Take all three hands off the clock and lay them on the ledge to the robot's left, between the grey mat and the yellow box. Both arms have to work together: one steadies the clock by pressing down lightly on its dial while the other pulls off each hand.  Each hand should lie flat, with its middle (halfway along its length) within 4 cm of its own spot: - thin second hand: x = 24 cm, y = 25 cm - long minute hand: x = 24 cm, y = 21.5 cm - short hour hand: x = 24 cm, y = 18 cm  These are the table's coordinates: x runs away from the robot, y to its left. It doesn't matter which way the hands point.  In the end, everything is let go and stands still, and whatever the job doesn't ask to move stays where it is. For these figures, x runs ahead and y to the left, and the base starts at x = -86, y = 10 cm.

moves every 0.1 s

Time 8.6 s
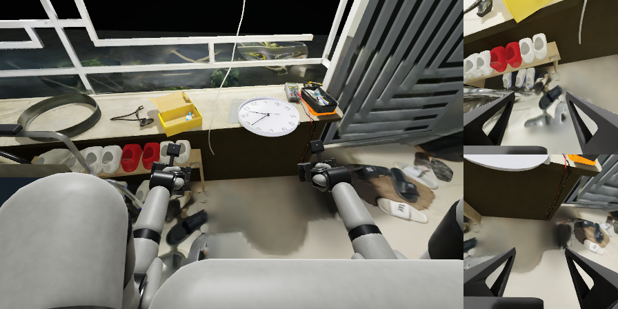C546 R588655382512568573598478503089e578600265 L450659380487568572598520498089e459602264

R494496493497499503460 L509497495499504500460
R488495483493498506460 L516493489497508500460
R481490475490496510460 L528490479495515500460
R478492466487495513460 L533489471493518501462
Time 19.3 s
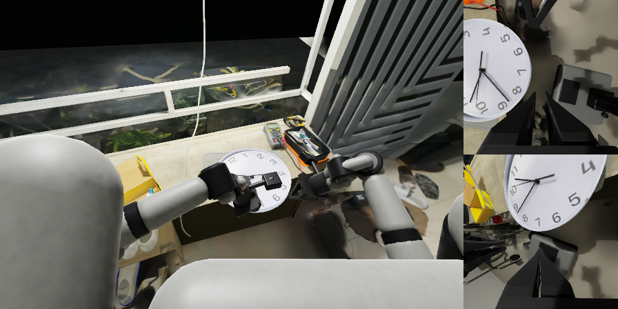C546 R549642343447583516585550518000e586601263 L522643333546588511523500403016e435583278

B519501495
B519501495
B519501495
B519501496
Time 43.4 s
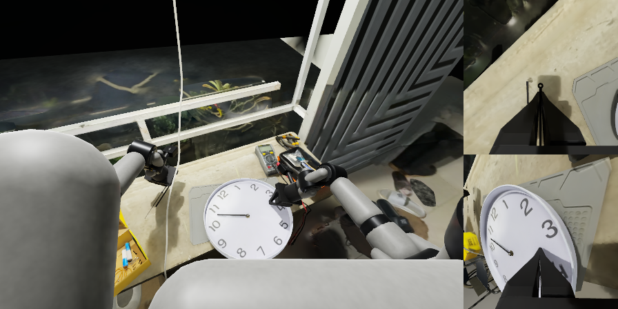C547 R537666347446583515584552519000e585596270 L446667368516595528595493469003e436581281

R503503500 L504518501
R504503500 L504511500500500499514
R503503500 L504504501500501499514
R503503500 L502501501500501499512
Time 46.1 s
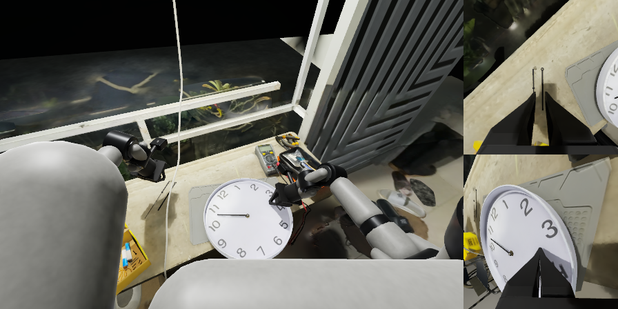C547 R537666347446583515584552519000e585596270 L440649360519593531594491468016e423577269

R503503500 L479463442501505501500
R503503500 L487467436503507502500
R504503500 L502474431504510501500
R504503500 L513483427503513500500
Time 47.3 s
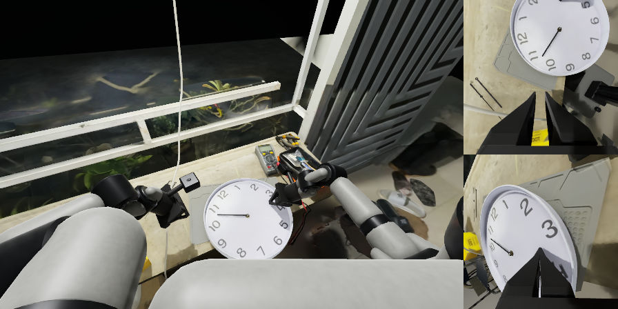C547 R537666347446583515584552519000e585596270 L472645324542588520549496413016e412569248

R503503499 L604522524504539500500e546548557
R502502500 L610521526505540500500e553544562
R502502500 L600515526505534499500e553535558
R502502500 L576505526505522498500
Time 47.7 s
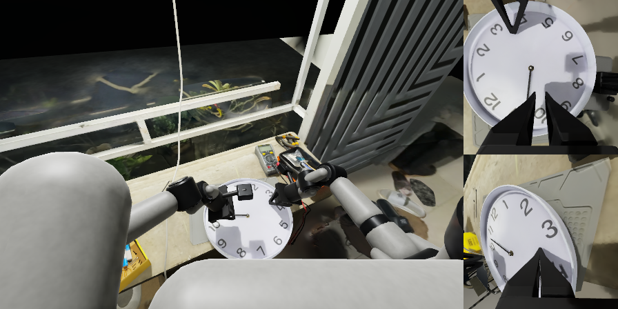C547 R537666347446583515584552519000e585596270 L505655328548588502509497400016e427583264

R503503499 L537507523503510500500
R503503499 L523514510500507500500
R502502499 L514517501500504499500
R502502500 L506518499
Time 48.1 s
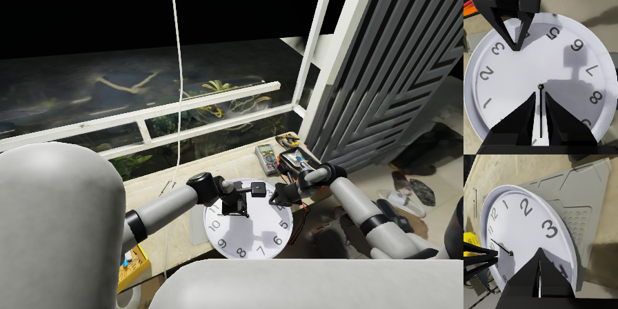C547 R537666347446583515584552519000e585596270 L515660335548588499497500400016e436587271

R502502499 L501511499
R503503499 L501506498
R502503499
R502502499
R502502499
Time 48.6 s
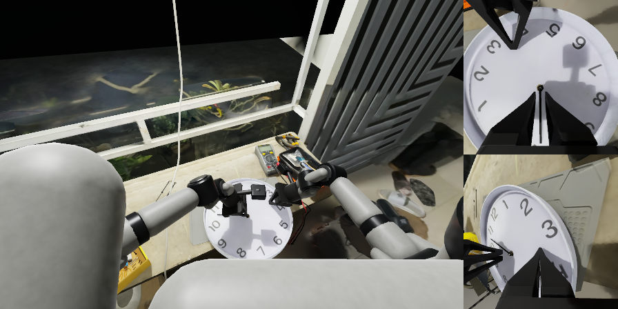C547 R537666347446583515584552519000e585596270 L515662334548588499497500400016e437588271

R502503499
R502503499
R503502499
R503502499
R502503499
R502502499
R502502499
R502502499
R502502499 L499503500
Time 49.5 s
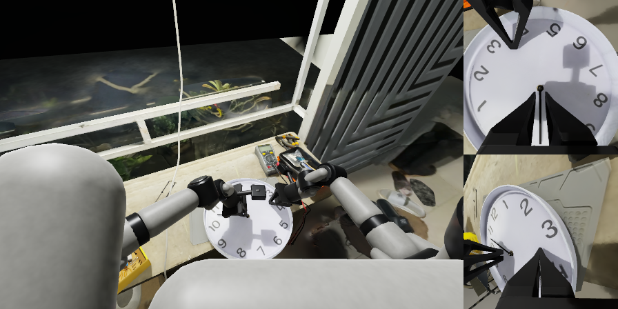C547 R537666347446583515584552519000e585596270 L515662334548588500498501400016e437588271

R502502499 L497507501500499500500
R502503499 L498508501
R502502499 L499506501
R502502499 L501503501
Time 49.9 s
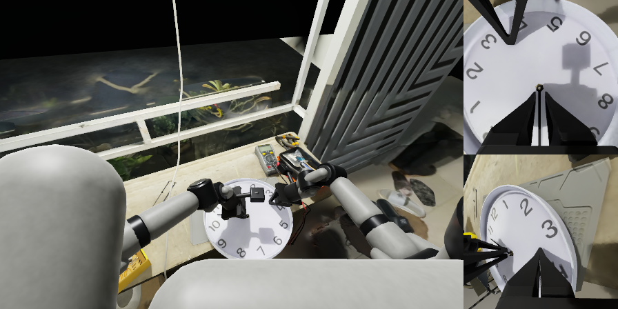C547 R537666347446583515584552519000e585596270 L515665334548588500499500400016e437589271

R502502499 L500502502
R501502499
R502503499
R502503499 L500499501500500500484
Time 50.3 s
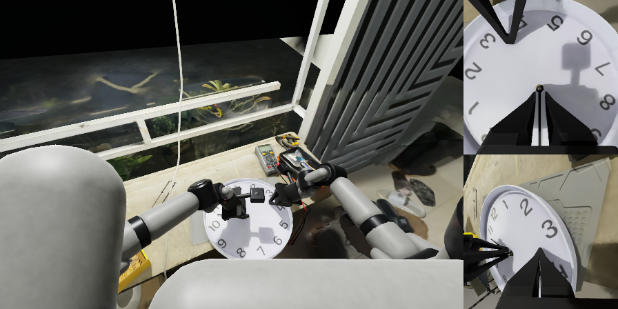C547 R537666347446583515584552519000e585596270 L515666334548588500499500400011e438589271

R502502499 L499499501500500500484
R503502499 L500499501500500500495
R502503499
R502503499
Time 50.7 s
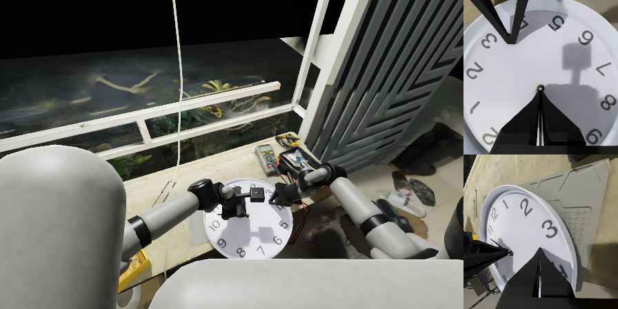C547 R537666348446583515584552519000e585596270 L515666335548588500499501400003e438589271

R502502499
R503503499 L500497500
R502503499 L500496500
R502502499 L500493499
R502502499 L500490499
R503503499 L500485499
R502503499 L499482500
